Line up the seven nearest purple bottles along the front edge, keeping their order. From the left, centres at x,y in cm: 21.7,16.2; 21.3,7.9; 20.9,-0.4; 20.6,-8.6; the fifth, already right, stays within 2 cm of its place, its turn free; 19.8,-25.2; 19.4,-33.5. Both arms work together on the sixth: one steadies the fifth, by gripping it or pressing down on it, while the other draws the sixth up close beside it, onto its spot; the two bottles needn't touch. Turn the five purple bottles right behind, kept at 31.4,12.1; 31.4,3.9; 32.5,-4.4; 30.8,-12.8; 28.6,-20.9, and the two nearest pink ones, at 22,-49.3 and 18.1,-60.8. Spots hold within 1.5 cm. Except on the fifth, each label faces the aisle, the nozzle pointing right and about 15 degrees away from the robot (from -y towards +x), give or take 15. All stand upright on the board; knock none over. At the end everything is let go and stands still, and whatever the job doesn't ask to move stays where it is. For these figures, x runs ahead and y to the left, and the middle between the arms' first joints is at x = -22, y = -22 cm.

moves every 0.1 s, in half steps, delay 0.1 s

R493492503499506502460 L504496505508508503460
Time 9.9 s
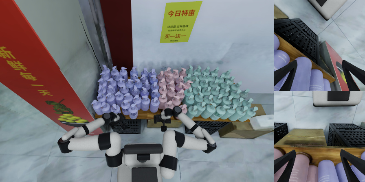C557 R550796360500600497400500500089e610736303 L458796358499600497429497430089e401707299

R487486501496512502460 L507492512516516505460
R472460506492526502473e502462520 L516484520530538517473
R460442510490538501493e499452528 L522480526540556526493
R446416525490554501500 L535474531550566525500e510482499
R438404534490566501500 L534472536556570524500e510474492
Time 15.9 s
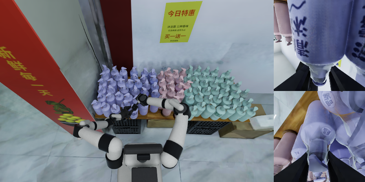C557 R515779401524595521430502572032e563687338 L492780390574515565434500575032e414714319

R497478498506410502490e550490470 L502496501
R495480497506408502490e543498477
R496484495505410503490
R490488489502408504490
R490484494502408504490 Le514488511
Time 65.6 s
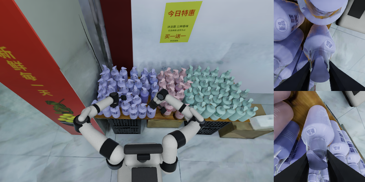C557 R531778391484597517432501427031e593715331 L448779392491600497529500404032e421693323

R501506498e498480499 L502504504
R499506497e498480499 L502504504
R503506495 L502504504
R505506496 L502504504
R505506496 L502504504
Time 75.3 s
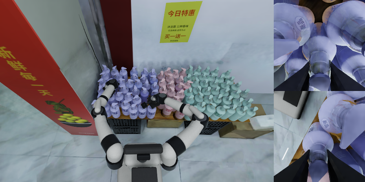C557 R530779390492600496452500588033e589695327 L437781418495600493573499432033e440705342

R505500508503502499514 L500500500500500500514
R502498504
hold
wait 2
R502482501 L501502498497510501510
R500468500 L502500497497520501510
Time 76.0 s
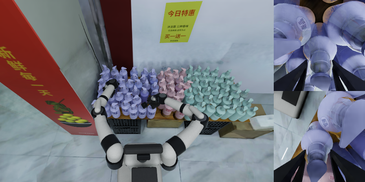C557 R531780391492600497452499588047e589696327 L437780419495600494573500432048e440705342

R499448497 L502500494498548503515
R500432500 L501498491497570505511
R497440501 L494496487496584507512
R499460497 L489494488497592508507
R499482494 L486494489499596509505
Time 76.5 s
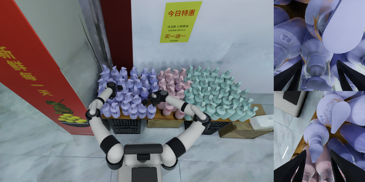C557 R531769392493600498453499588047e589691325 L439780418489599497527500404069e432702336

R499492494 L482496491499596509500
R498494496 L482498495502594508500
R498494496 L484500499503594507500
R498496496 L489502502503596507500e479510489
R498494496 L488502507505594508500e488518500
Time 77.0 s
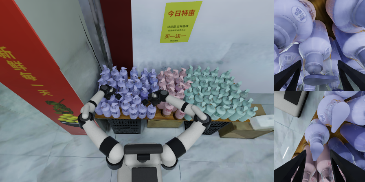C557 R532768391493600497453499588047e589690324 L438779417485598511443500418072e424699329

R498496496 L491504506506592506500
R497498498 L496512502504594505500
L503512502502588504489
L519506500502584501489
L517510496500570500484
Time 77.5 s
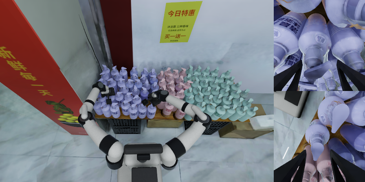C557 R531768391493600497453499588047e589690324 L436777420496596526401500486064e424702331

L513514491500558500491
L511514490498538499492
L508510491498524499500
L500506496499510502500
L505504496
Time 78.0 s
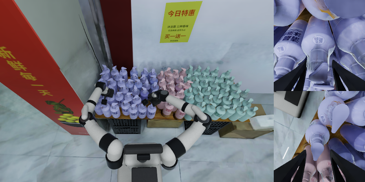C557 R531768391493600497453499588047e589690324 L438778420506596527403500524049e423707333

L502504497
L502504497
L501502498
L502504497
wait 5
L498500499
L497500498
L497500498500502500473
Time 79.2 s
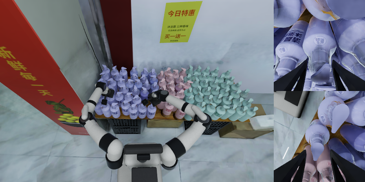C557 R531768391493600497453499588047e589690324 L439779420507596527403500525049e423708333

L497500498498500499473
L496500500500500500485
L498500499498500499491
L498500499498500499491
L498500499500500500491
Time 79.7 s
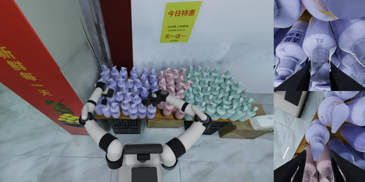C557 R531768391493600497453499588047e589690324 L438779419507596527403500525032e423708333

L496492500
L500484500
L498478499500492500490
L499478497498486499490
L498480503500470500490
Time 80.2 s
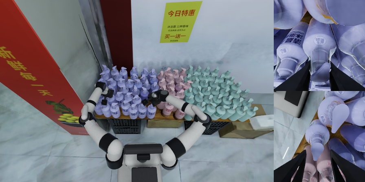C557 R531768391493600497453499588047e589690324 L438778418506597525402500522032e423707332

L499480509504456500490
L497480512506436502490
L491478513506422502490
L491476513505410503490
L489480510505404503490
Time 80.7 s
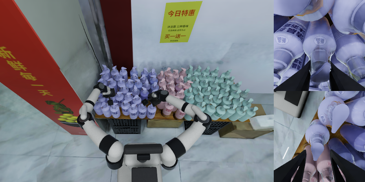C557 R531768391493600497453499588047e589690324 L439778418493597524404500471031e423702330

L493478507503404502490
L494480506503404502490
L497480505503402502490
L503480507503404502490
L509480508502406501490
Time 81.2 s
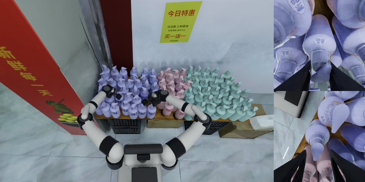C557 R531768391493600497453499588047e589690324 L435779417475596509462498408031e425700330

L509480508503406499490
L506480509504412500490
L510480511504420500490
L510486511504444500490
L511488512504466500490
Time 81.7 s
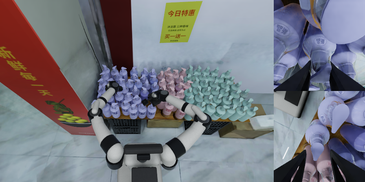C557 R531768391493600497453499588047e589690324 L435778417474596488532497405031e436704339

L508492510504484500490
L505496508504494500490
L501500506e515490502
L501502506e517490504
L501502506
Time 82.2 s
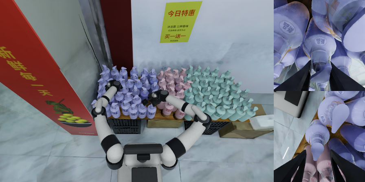C557 R531768391493600497453499588047e589690324 L436779418477596486546498411031e441705341

L501502506
L501502506
L501498506
L501498506
L502498504
L502498504
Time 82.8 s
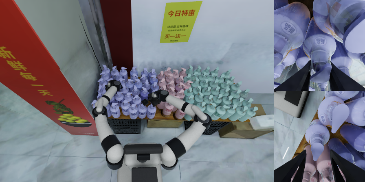C557 R531768391493600497453499588047e589690324 L437779418476596487546499411031e442704342

hold
hold
L502500501500500500518
L502500501500500500518
L501500498500500500514
